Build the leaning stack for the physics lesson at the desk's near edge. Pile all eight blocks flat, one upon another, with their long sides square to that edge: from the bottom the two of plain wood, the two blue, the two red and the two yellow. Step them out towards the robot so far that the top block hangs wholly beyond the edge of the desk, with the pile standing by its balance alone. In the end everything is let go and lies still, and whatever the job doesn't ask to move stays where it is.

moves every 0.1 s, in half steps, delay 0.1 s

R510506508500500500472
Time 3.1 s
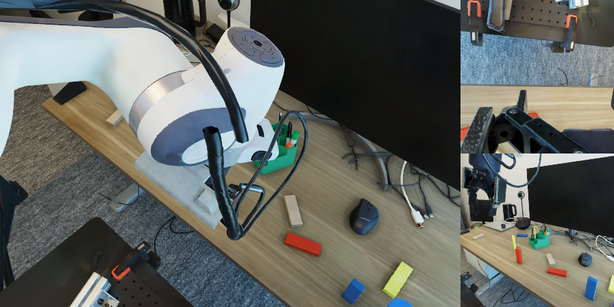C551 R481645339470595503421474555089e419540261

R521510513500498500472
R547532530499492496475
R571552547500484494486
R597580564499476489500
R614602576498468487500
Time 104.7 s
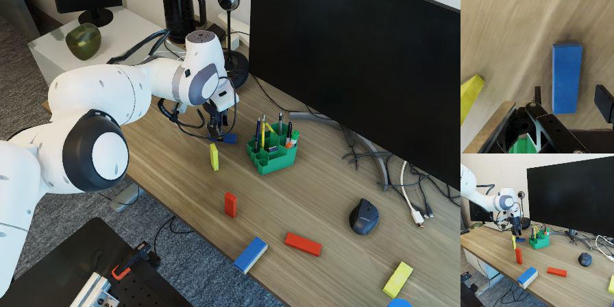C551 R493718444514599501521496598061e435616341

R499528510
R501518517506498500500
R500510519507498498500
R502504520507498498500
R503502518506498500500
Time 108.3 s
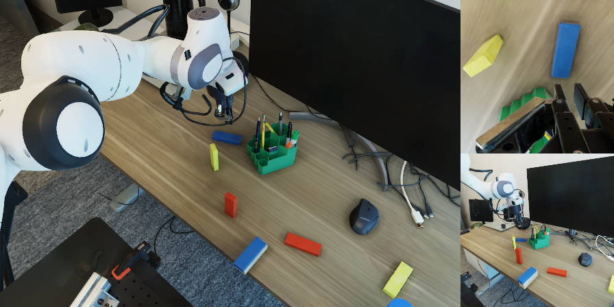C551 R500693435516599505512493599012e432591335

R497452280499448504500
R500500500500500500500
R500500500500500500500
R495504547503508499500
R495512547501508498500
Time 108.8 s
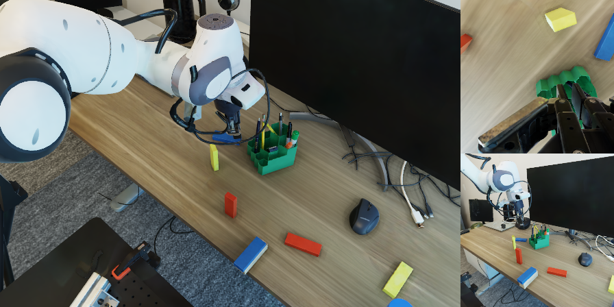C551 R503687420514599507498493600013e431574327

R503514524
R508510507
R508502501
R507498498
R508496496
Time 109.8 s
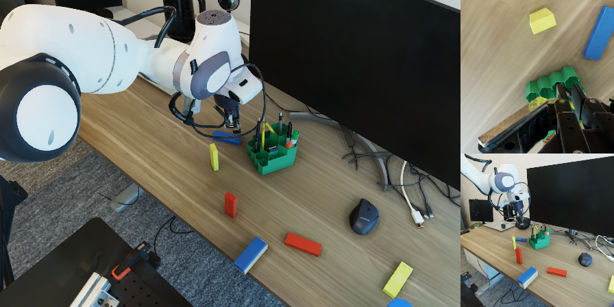C551 R504688423515599506501494600013e432578329

R496502501
R496500501500498500540
R496500499500498500540
R492502518500504500540
R487504540500508500534
R479528571500518500524
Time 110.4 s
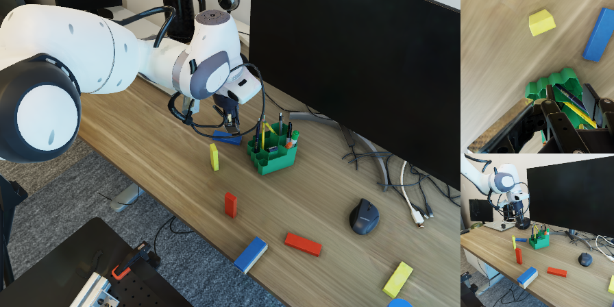C551 R502689424514599506502494600046e432581330

R475554595500526500515
R477584602498532499505
R479602603498534499500
R486606588500530500500
R491600577502526501500
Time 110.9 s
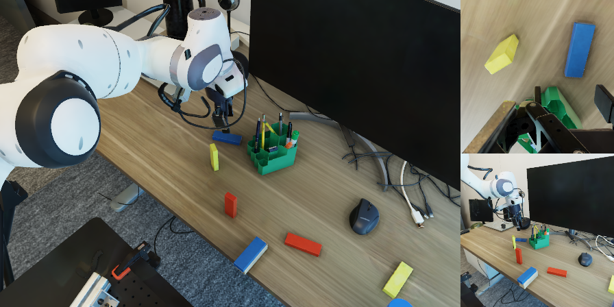C551 R497700437515599500521496598061e433595337

R498582558503518503500
R500564544505510504500
R499542534505506504500
R498528527505502504500
R492514523504500506500
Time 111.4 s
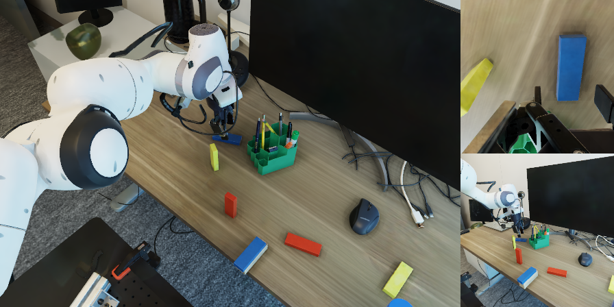C551 R498712442516599498528497596061e436612340

R489506520504500506500
R488502517504500506500
R488500517504500506500
R489502515504500506500
R489502513504500506500
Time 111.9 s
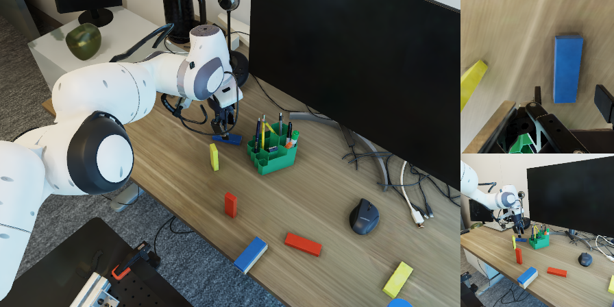C551 R498713443516599499529497596061e437615340

R491504510
R494502506
R497502503
hold
hold
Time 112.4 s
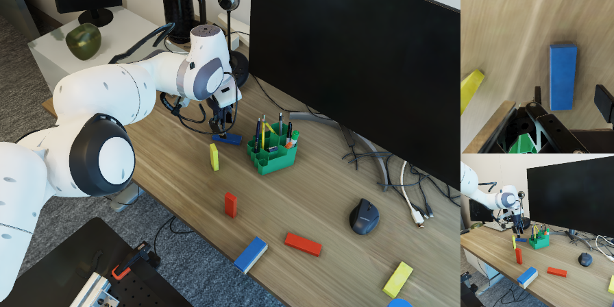C551 R496713445514599501529495596061e437616340

R503498497
R503498497
hold
hold
hold
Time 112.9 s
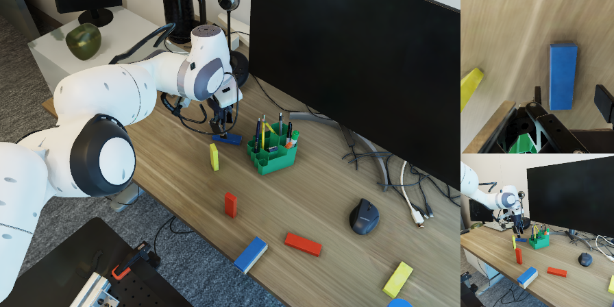C551 R496713445514599501528496596061e438617340

hold
R501508498
R501520498
R501534498
R501546498
R501546503
R504542508
R504532512
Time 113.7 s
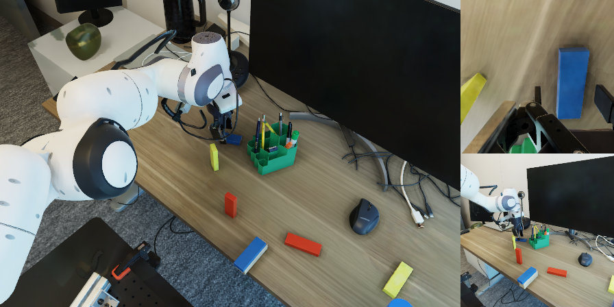C551 R496719443513599498528498596061e438620340

R504524514
R504514514
R502508513
R503504511
R501504511
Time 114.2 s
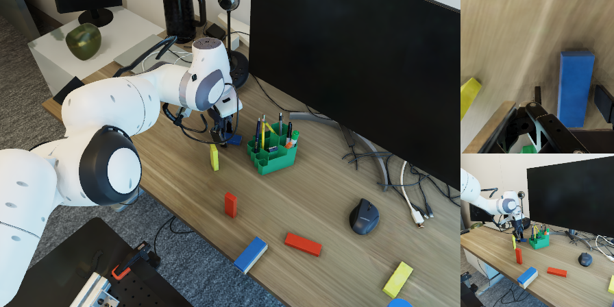C551 R496722443514599499527497596061e439623340

R501504509
R500504506
R501504504
R501502504
R501500503501500498460
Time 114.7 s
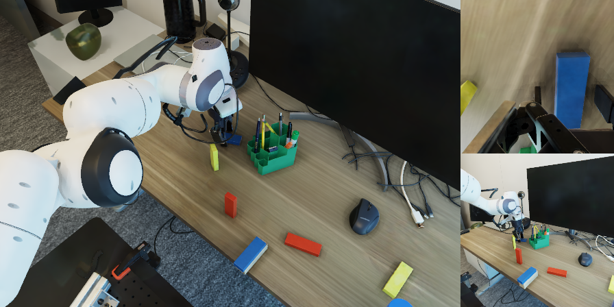C551 R496722444514599500528496596061e439624340

R502500501501500498460
R500500500501500498460
R501500498500500500467
R499500496498500499477
R499500496498500499483
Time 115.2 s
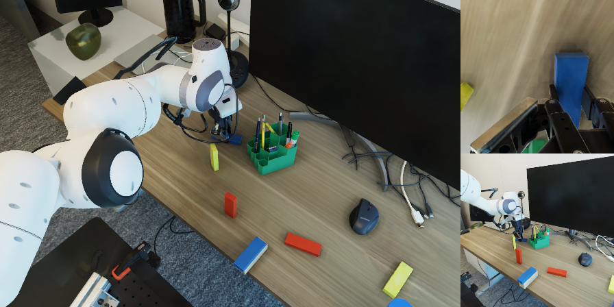C551 R497722445514599501529495596029e439624340

R499500496498500499483
R499500496498500499483
R499500496
R499500496
R499500496
R499500496
R499500496
R499500496
R499500496
R499500496
R499500496
R499500496
R499500496
R499500496
R499500496
R499500496
R499500496
R499500496
R499486496
R499470496499498502490
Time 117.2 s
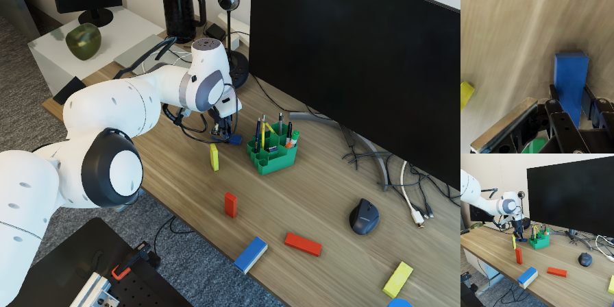C551 R497722444514599501529495596029e439623340

R499442496499484502490
R499412497500470500490
R499388496502454501490
R497374491504446501490
R497378478505440504490
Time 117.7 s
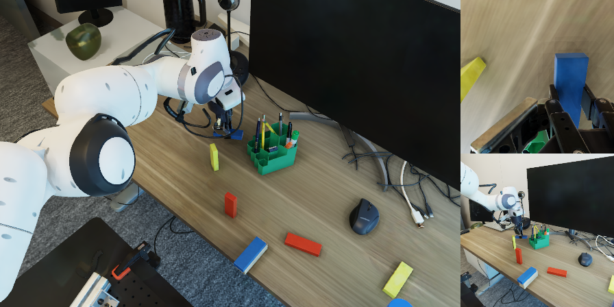C551 R498711443515599501512497599029e437612339

R496386467505438504490
R499398453505436504490
R499408445503434503490
R500416437506434502490
R504422432506436502490
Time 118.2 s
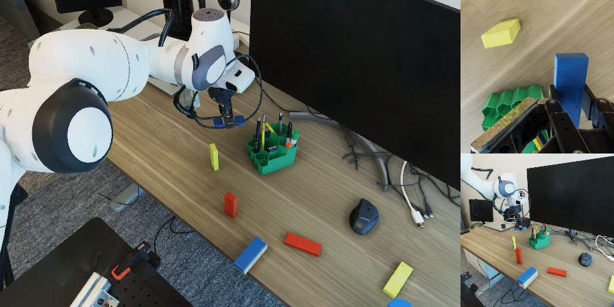C551 R498694434511599505470499595029e435589333

R509428423508436503490
R515432416508436503490
R518440407510436501490
R523446400510436501490
R525454380510446501490
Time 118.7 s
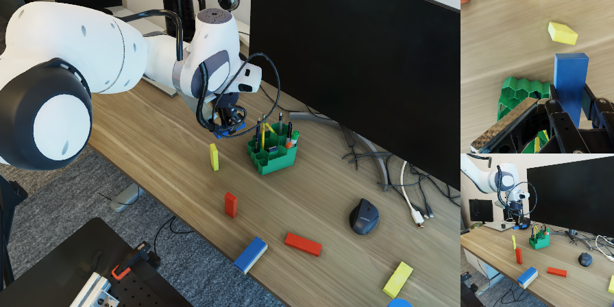C551 R499687417506600508436498577029e436571322

R528462364511454499490
R533472349509470497490
R534482339509484497490
R535494337509492497490
R537504337510498495490
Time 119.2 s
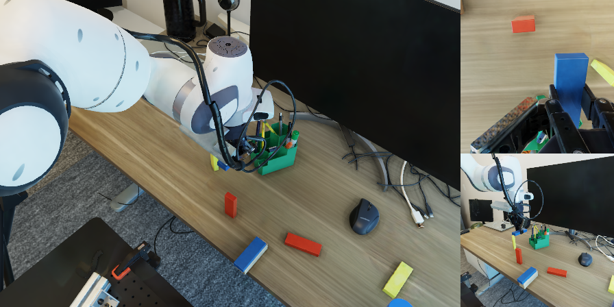C551 R501688391503600508424496565029e438559309

R539514342512500496490
R542522347512500496490
R544532354512502496490
R546538361512504496490
R545542382512504496490
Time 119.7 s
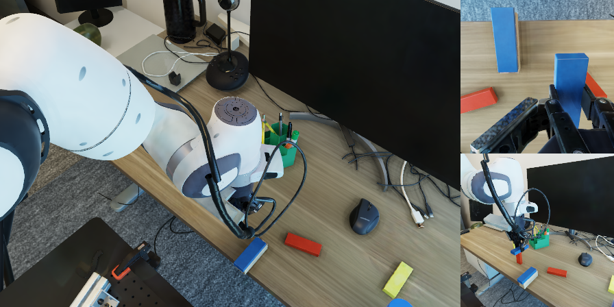C551 R504697359502600508423496564029e441553299

R548542400513504494490
R547538433511504493490
R549534459511504491490
R551530487509504490490
R551528504509506490490
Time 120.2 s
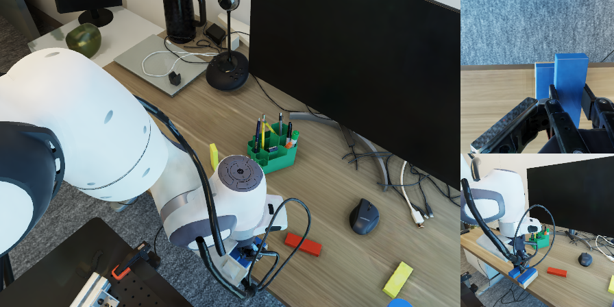C551 R504707342501599510423494563029e445554296

R553522513507506492490
R554516516507506492490
R556508516507506492490
R559502518509506492490
R559498518509506492490
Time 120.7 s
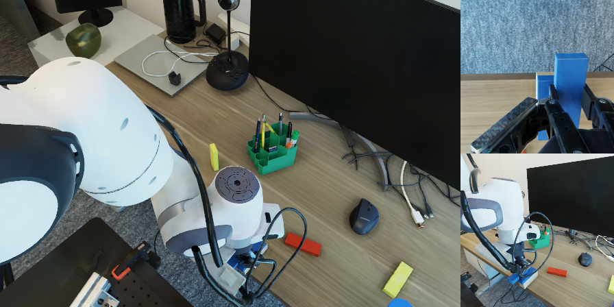C551 R503710342500600510422494563029e447555297

R559498518509506492490
R559498518507508492490
R559498518507508492490
R553498518507506492490
R540498513504504495490
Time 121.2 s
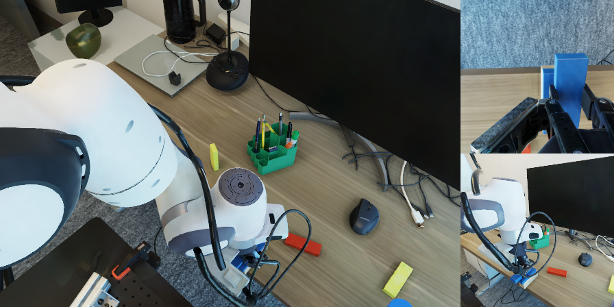C551 R507710343503599512424494564029e449556297

R522500509
R506498506
R499498504
R494496500
R494496500
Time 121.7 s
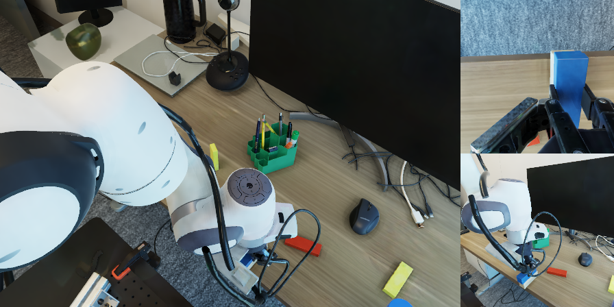C551 R511710344504599513424495565029e450557298

R494496500
R494496500
R494496500
R494496498
R494496498
R497496497
R497496495
R497496495
R497496495
R497496495
R497496497
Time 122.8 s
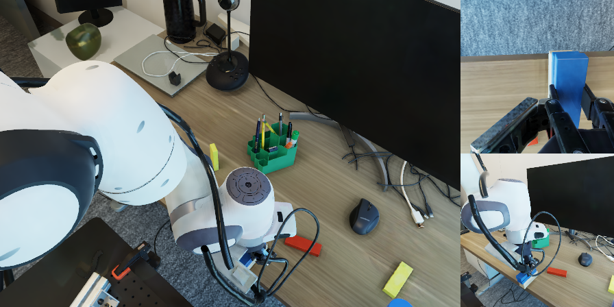C551 R510710344504599513424495565029e450557298

R498496499
R498498499
hold
hold
hold
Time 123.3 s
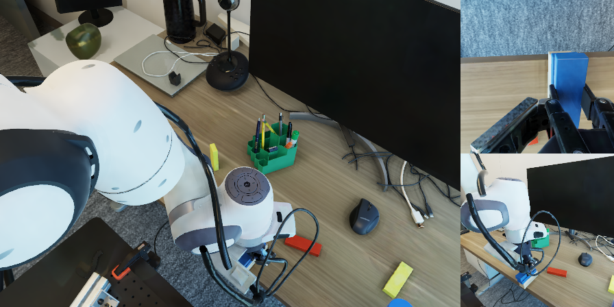C551 R510710344504599513424495565029e449557298

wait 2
R500502500500500500519
R500502500500500500519
R500502500500500500518
R500502500500500500509
R500502500500500500507
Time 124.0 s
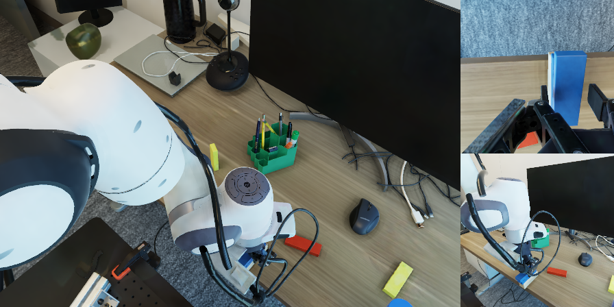C551 R510710344504599513424495565048e449557298

R500502500500500500507
R502500501500500500505
hold
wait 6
R502486501500500500506
R502472501500500500506
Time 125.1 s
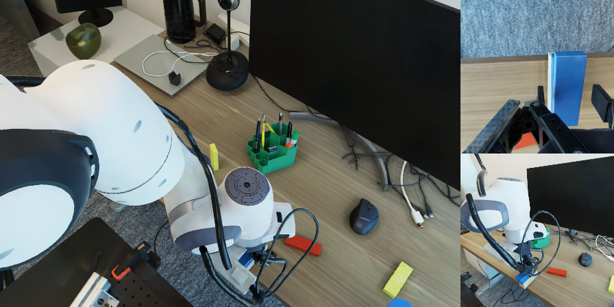C551 R510710344504599513424495565057e449556298

R508452503500508500500
R511436504497516501500
R526438511495532503500
R539446515494544504500
R551464519494552506500
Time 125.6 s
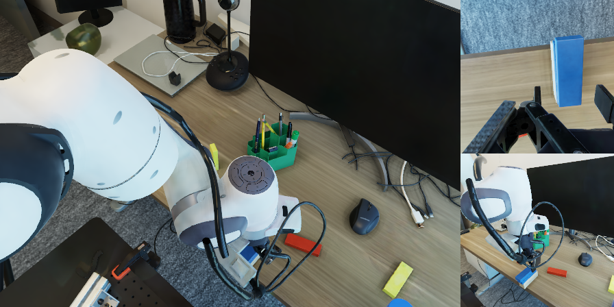C551 R515700345507599512437495578061e445554297

R559482519492556506500
R563496521492556506500
R566510522490558505500
R568520523489558507500
R568526523489558507500
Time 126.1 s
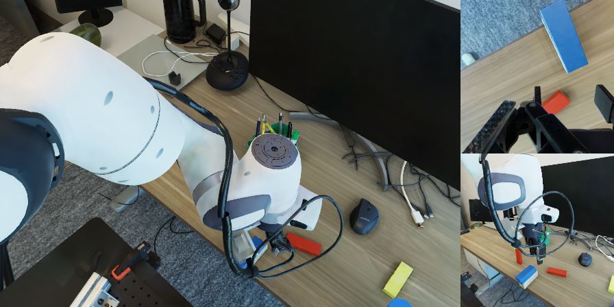C551 R523697348506599508467494594061e445556300

R570530523489558507500
R570532523491558508500
R569536527491558508500
R568540529493560508500
R566546530495558509500
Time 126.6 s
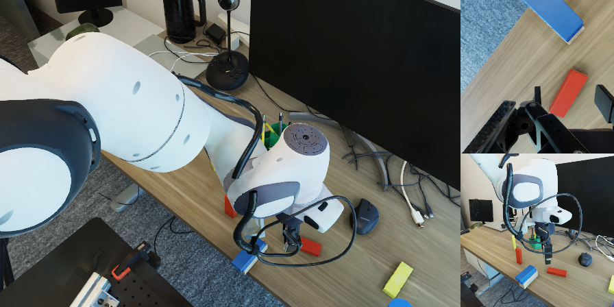C551 R534699350504600502504498600061e449563307

R564552530495556509500
R558558528496550507500
R553562524497544508500
R542564520498532506500
R531562514498520506500
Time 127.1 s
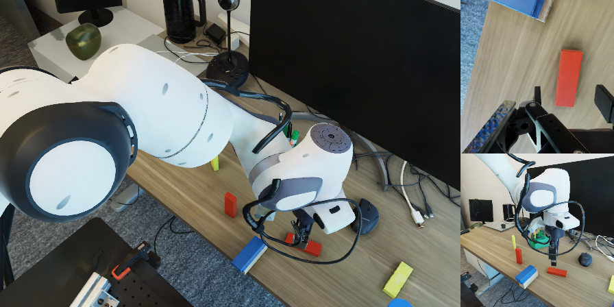C551 R543707353501600500536500593061e454573314

R522554511499510504500
R513544513501506504500
R508532513
R506522513
R504516512
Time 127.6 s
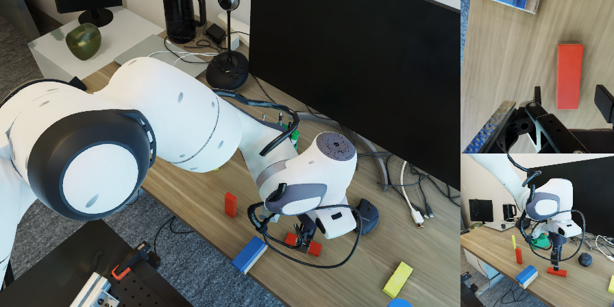C551 R545712353501600499539501592061e456578317

R503514511
R501514509
R500512506
R501508503
hold
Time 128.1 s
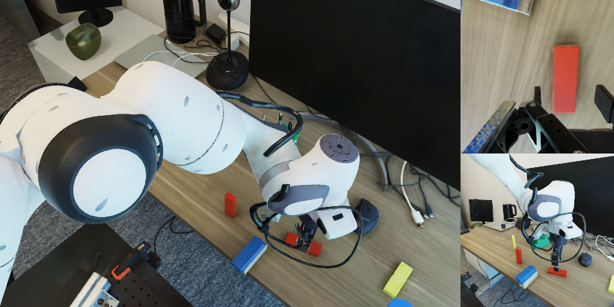C551 R545714355499600500540500592061e458580317

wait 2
R498496499
R498496499
R498496499
R496496499
R496496499
R496496499
R496496499
R496496499
R496496499
R496496499
R496496499
R496498499
R497498497
R497498497
R497500497
R497500497
R499510497
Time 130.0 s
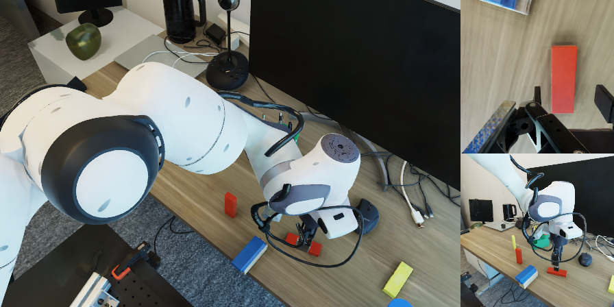C551 R545714355499600500539500592061e458580317

R499522497
R501536498
R504548501
R508550503
R514552502
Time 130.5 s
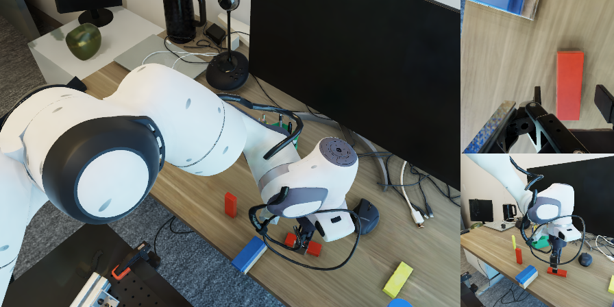C551 R543716354497600499539502592061e458581318

R520546504
R523540506502500494500
R527530507502500494500
R527524509502500494500
R528520511503500492500
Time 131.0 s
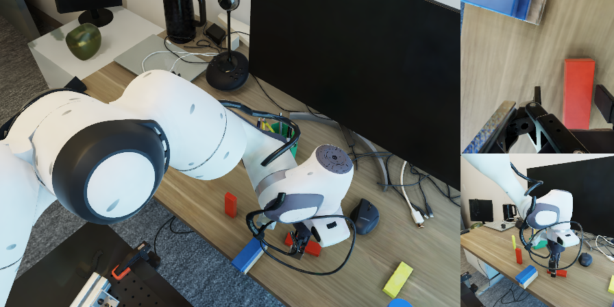C551 R542720353496600499539503592061e459583318

R528520511503500492500
R528520511502500494500
R526520511502500494500
R523518508502500494460
R517514506501500496460
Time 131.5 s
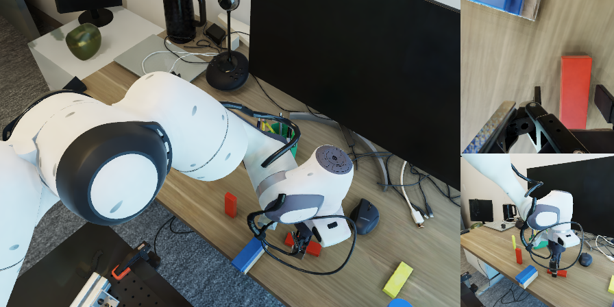C551 R544722354499600500539501592057e460584319

R509508503501500498460
R505502504500500500466
R501496503500500500476
R497496501500500500483
R496496499500500500483
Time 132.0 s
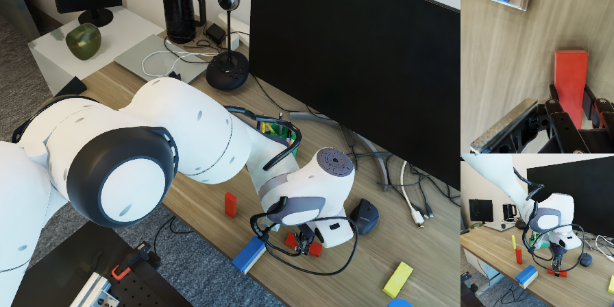C551 R546723355500600500539500592029e461586319

R496496499499500502483
R496496499
R496496499
R496496499
R496496499
R496496499
R496496499
R496496499
R496496499
R496482499
R497468497
R495446496500490500490
R490430492500478500490
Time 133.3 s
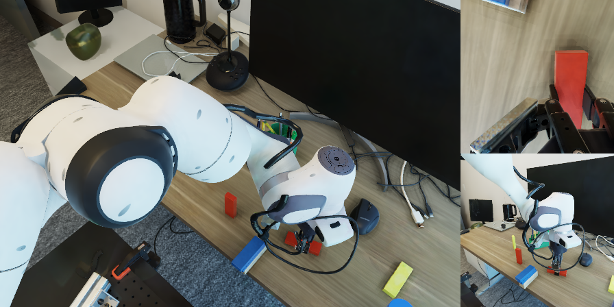C551 R546721356499600501539500592030e460584318

R476420484498462499490
R461418477496450499490
R445424469496444499490
R435432466496440499490
R426444463496440499490
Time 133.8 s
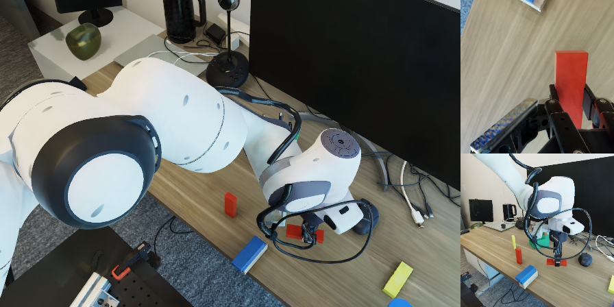C551 R543708355499600501512499599030e457575314

R423450464496438499490
R423458466499438497490
R425464467499438497490
R425470467499438496490
R427474467500438494490
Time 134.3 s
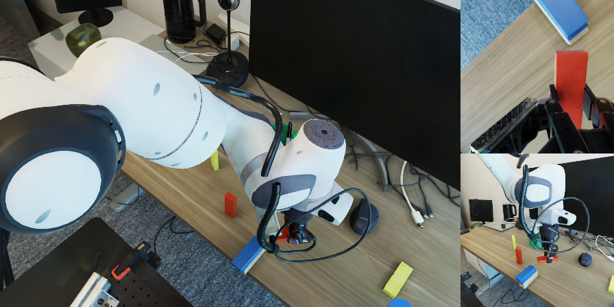C551 R532700351496600499474500597030e451564307

R424478469502438494490
R422482468503438492490
R418490467503440492490
R416496466503440492490
R420506467502446494490
